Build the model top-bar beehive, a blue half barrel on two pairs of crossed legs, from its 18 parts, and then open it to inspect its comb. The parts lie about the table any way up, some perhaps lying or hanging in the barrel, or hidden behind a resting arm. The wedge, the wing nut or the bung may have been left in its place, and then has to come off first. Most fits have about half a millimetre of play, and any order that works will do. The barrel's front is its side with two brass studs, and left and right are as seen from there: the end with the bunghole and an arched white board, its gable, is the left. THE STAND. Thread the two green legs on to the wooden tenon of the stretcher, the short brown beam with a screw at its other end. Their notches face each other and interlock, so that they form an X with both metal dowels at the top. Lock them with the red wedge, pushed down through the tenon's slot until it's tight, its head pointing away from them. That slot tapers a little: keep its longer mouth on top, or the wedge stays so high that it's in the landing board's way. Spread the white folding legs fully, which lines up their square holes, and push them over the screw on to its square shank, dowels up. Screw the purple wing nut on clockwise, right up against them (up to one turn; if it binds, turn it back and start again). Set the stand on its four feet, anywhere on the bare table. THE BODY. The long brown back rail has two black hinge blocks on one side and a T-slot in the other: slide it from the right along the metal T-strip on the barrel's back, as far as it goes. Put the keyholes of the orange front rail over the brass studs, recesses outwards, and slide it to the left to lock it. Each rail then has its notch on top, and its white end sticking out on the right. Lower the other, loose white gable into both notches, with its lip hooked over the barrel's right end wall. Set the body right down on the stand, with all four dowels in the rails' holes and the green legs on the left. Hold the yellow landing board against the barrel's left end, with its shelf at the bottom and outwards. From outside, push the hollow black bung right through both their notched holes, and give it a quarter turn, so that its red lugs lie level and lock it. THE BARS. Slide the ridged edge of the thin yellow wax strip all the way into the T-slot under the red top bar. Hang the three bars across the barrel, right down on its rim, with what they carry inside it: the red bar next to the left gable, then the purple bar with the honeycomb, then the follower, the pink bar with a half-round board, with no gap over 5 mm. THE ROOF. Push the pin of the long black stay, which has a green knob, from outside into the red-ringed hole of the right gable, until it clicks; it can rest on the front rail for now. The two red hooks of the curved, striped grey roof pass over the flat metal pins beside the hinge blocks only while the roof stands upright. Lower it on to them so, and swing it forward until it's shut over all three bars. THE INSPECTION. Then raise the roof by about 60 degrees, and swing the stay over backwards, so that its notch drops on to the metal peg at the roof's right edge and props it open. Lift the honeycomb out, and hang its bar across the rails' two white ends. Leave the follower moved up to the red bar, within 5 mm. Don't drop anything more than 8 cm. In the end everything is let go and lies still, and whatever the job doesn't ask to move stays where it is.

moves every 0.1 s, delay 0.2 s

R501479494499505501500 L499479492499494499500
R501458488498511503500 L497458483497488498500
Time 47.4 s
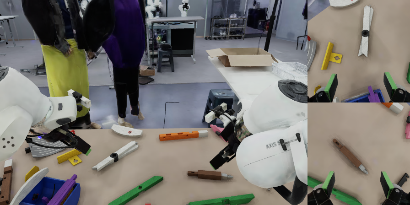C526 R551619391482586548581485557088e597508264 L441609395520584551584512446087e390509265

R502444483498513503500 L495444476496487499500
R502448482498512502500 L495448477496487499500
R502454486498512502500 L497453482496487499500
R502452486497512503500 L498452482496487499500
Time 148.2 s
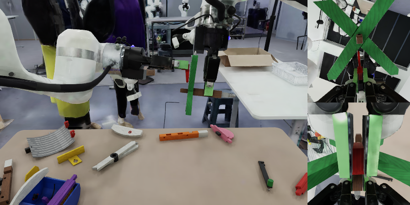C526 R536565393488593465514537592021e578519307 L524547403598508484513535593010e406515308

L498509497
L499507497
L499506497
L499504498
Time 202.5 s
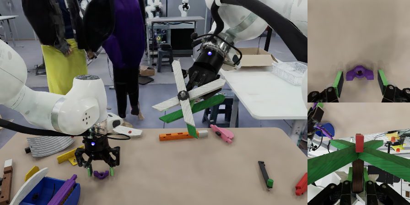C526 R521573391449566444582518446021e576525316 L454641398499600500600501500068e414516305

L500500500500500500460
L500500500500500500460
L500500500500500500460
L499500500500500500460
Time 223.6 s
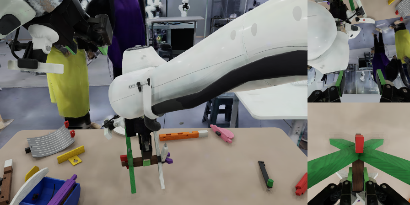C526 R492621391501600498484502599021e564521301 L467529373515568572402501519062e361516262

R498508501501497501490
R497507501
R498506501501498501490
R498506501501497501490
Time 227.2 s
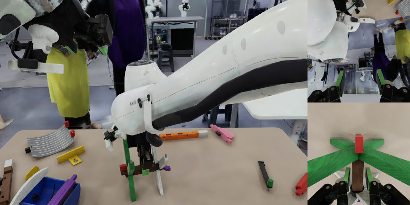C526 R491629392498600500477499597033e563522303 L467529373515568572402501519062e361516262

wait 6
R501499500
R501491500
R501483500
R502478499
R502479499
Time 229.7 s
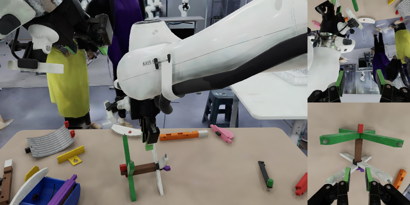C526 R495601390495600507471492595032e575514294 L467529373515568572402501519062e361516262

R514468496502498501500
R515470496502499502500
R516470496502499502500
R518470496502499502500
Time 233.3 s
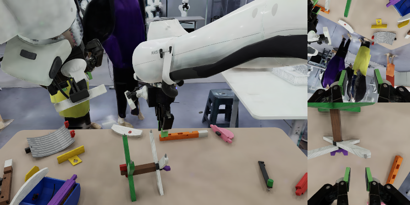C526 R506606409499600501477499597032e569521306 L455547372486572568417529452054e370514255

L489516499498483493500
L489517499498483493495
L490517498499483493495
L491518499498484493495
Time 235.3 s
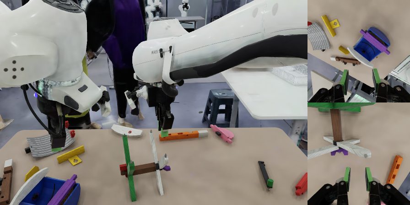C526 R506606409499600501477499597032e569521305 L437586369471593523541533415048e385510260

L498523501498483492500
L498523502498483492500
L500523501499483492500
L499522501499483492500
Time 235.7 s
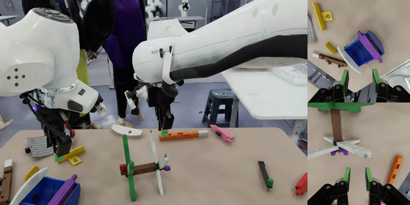C526 R506606409499600501477499597032e569521305 L436595368477596514565526428048e386509262

L499522500498484492500
L500523500498484492500
L500523502499483492500
L500522501499483492500
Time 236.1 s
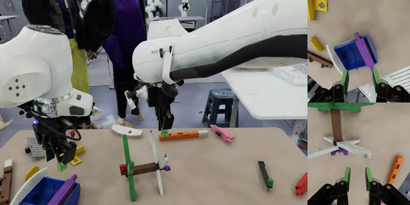C526 R506606409499600501477499597032e569521305 L435604368485599506583516446048e388509264

L500519501499485493500
L500513501499491495500
L501511501499494497500
L501510501500495498500
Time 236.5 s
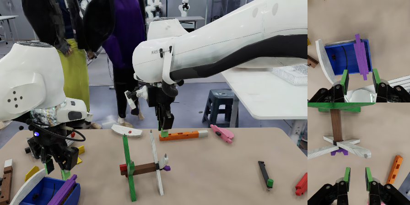C526 R506606409499600501477499597032e569521305 L435612368493600503593507464048e388508266

L501511502500496498500
L501509502500497498500
L500508502500497498500
L500508502500496498500
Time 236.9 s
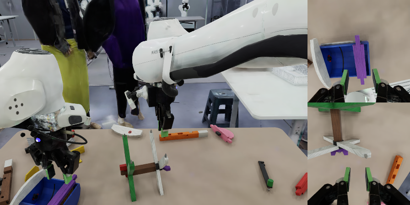C526 R506606409499600501477499597032e569521305 L435615368496600502595505470048e389508267

L500508501500496498500
L500506502
L500503502
hold
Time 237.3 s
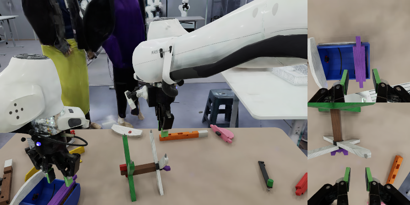C526 R506606409499600501477499597032e569521305 L435618368497600501596503474048e389508268

hold
hold
hold
hold
hold
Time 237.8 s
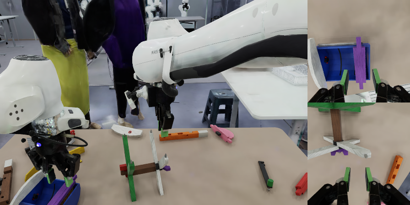C526 R506606409499600501477499597032e569521305 L435618368498600502597503474048e389508268

hold
L500507500
L500513499500500499500
L500512499
L499509499
L499507500
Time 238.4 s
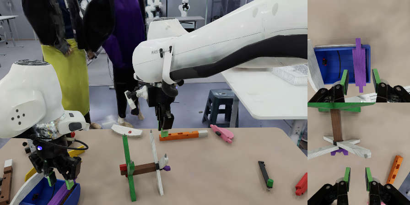C526 R506606409499600501477499597032e569521305 L435622368498600501597502474048e390508270

L499509500
L500506500
L500504500
L499506499
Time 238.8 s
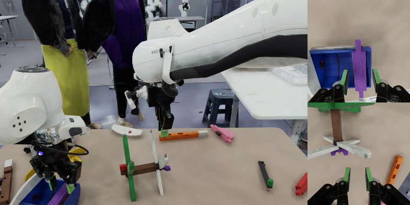C526 R506606409499600501477499597032e569521305 L435625368498600501597502474048e391508271

L499508499
L500507500
L500503501
hold
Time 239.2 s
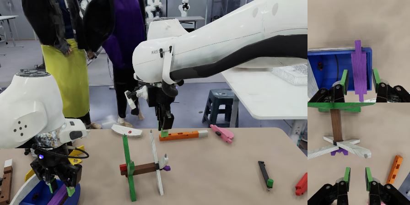C526 R506606409499600501477499597032e569521305 L435627368499600501597502474048e391508272

L499500500500500499460
L499500500500500499460
L499500499500500500460
L500500499500500500464
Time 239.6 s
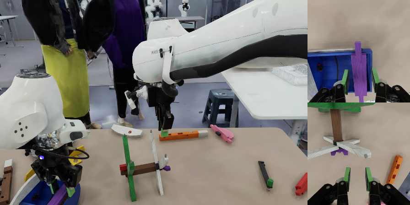C526 R506606409499600501477499597032e569521305 L435628368499600501597501474036e391508272

L500500499500500500473
L500500499500500500475
L500500499500500500475
L500500499500500500475
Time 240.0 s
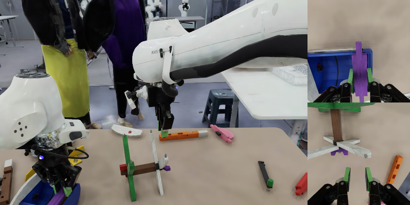C526 R506606409499600501477499597032e569521305 L435628368499600501597501474026e391508271

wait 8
L500486500
L500472500
L500462500
L499464500
L502474502496499494490
L505477503492499487490
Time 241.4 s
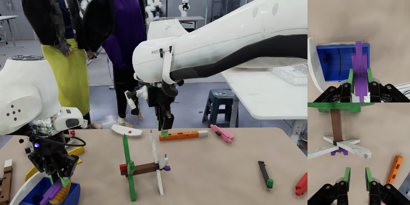C526 R506606409499600501477499597032e569521305 L435615368499600502597501474026e388508267

L506481504489500483490
L507482505489500484490
L509483505489499484490
L508483505489499483490
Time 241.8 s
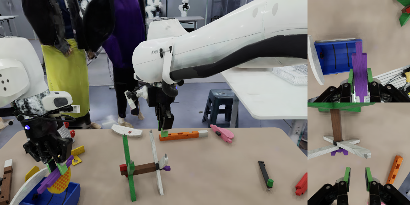C526 R506606409499600501477499597032e569521305 L436607368520597488595478478026e386508269

L507482505489500483490
L508482506489500484490
L510483507489500484490
L509483507489499483490
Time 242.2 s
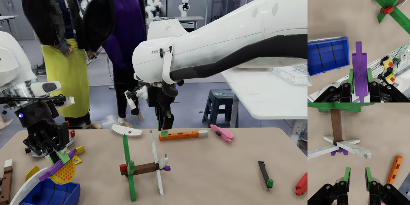C526 R506606409499600501477499597032e569521305 L439600370542587474587453485026e387508276

L508483508489499483490
L508483508490499483490
L509483508490499484490
L509484508490499483490
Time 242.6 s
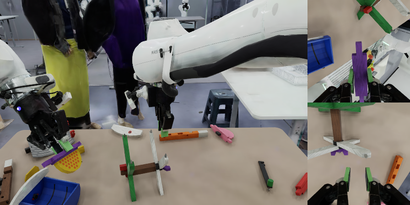C526 R506606409499600501477499597032e569521305 L442593372562569462573432496026e389508286

R495488494503497505500 L508484508491500485490
R490475489507495510500 L507487508492500486490
R491472485507496510500 L506489506494500489490
R493475485507496508500 L505489506493499489490
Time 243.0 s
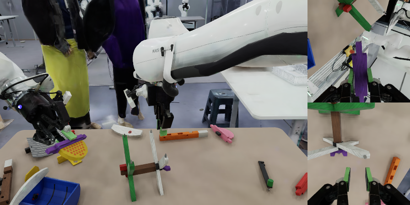C526 R504600407491599506474492596032e572518302 L446588374575548454557418507026e393510296

R489477488508495509500 L506488507493499488490
R489477487507496509500 L506489507494499489490
R492476484506496509500 L506491507494499489490
R489475486507495509500 L506487507493499488490
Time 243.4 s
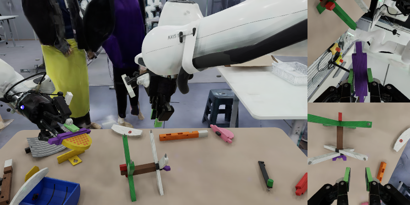C526 R500589401478596516470478593032e581512292 L448584376582531452543412517026e395512304

R489477486507496509500 L504490507493500489490
R490476483507496509500 L505491508493500489490
R488476484508495510500 L507488507493499488490
R488478485507495509500 L505489507494499489490
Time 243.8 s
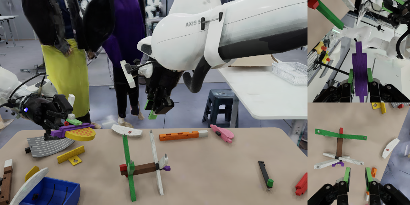C526 R495578396464590523468465588032e589509284 L450580377586512450529408527026e397515311

R488478484507495509495 L505490507494499489490
R486476485508495510495 L506488508493499487490
R486478484507496509500 L506491507493499489490
R486480483507496508500 L505491507493499489490
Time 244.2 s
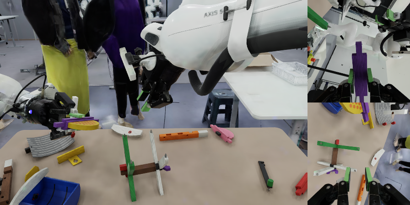C526 R490569390452583529468452582029e595508278 L452576379587495451515408536026e398518316

R482479484508495509500 L505487507493499488490
R483481484507495509500 L504490507493499489490
R482486486506496509500 L505493507493499489490
R481488490506496508500 L504489506494499489490
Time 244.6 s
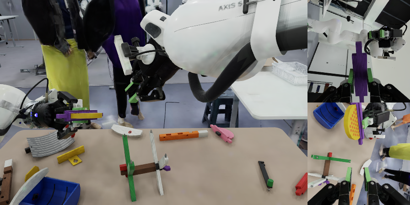C526 R482559382438570535470438572027e600508273 L455573381585474454499412547026e400522322

R479491489506496508500 L503491506494499490490
R486494493504497505500 L502494505496499493490
R489498498503498504500 L502494505497499494490
R488500500502499503500 L502494504497499494490
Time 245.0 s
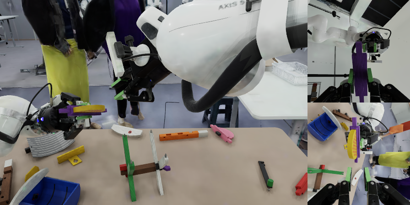C526 R475555378429560537474429566027e601508273 L457569383581460457488417554026e401524325

R487502501502499502500 L501495504496499494490
R489502501 L501496503497499495490
R491500501501499502500 L500496503498499496490
R492500501 L500495503498500496490
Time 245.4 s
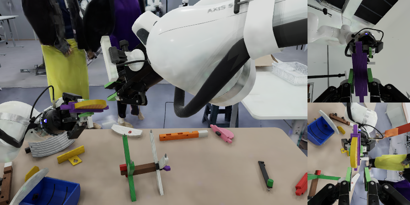C526 R471555378427558537475427564027e600508274 L458568384578452460482421558026e401526327

R491502501502499502500 L500496504498499496490
R491501501 L501497504498499496490
R494500501 L500498503499499497490
R497499500 L499498502
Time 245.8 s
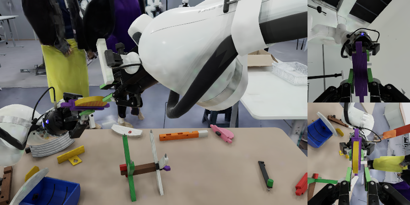C526 R469556378425555537476425562027e598508276 L458566384576448462478423560026e401526327

L499499502
L499499501
hold
hold
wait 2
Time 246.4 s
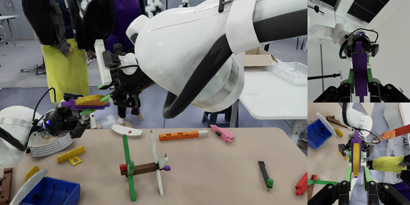C526 R468556378425555537476425562027e598508276 L458566384576447462477424561026e401526327

hold
hold
hold
R495505502
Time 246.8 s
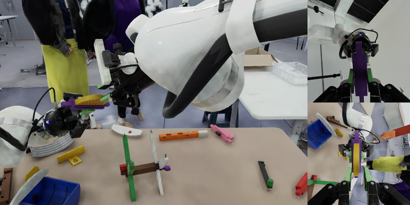C526 R468556378425555537476425562027e597508276 L458566385576447462476424560026e401526328

R491509503501501501500
R491507503
R493505503
R495502503
R494504504
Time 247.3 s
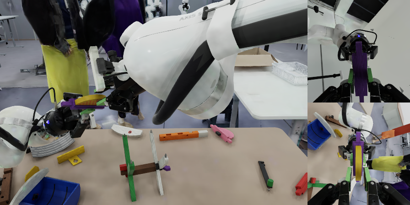C526 R465559379425554539477425562027e594508278 L458566385576447462476424560026e401526328

R495503502
R497502502
R496502502
R494504503
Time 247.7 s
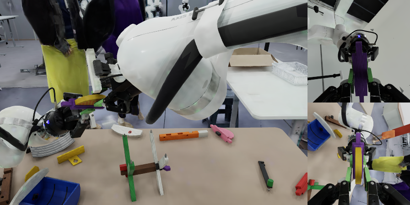C526 R463560380425554538477425562027e591508279 L458566385576447462476424560026e401526328

R495503503
R498501502
hold
R500500499500500500473
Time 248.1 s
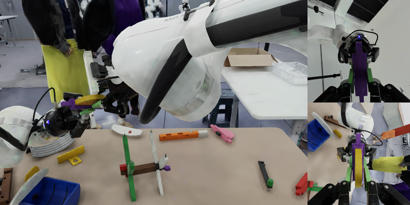C526 R462561381425554538477425562027e590508280 L458566385576447462476424560026e401526328

R500500500500500500473
R500500500500500500476
R500500500500500500485
R500500500500500500488
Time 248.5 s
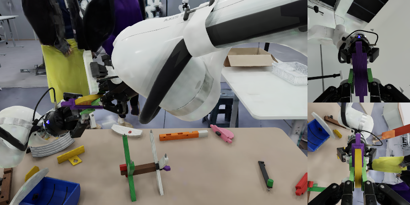C526 R461561381425554538477425562013e590508280 L458566385576447462476424560026e401526328

R500500500500500500488
R500500500500500500488
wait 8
L500500500500500500514
L500500500500500500510
L500500500500500500510
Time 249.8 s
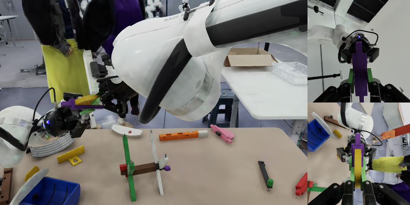C526 R461561381425554538477425562013e590508280 L458566385576447462476424560026e401526328

hold
hold
hold
hold
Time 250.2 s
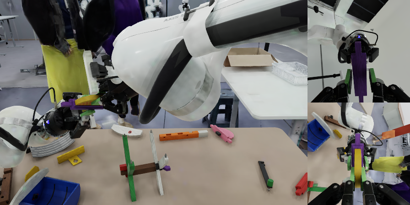C526 R461561381425554538477425562013e590508280 L458566385576447462476424560036e401527328

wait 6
L496504502
L492506504
L490507504
L494503502
L497502501
L496503502
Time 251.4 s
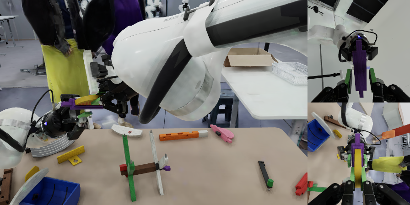C526 R461561381425554538477425562013e590508280 L455568386576446463476424560036e401528330

L493505503
L493505502
L494504502
L497502501
